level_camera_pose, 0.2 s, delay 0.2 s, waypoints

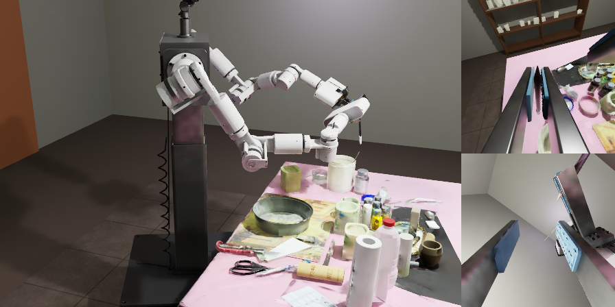R 497 505 1988, 50 -17 85, -69 53 50, 44. L 519 559 2032, 80 44 -41, -52 15 -84, 7. Base. Camera 905, 0 34 94, 100 0 0
R624626747550483585431553550044 L630640758580544459448515416007 B500500500

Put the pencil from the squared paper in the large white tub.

R624626747549483585431553550044 L628647759567559455443503418000
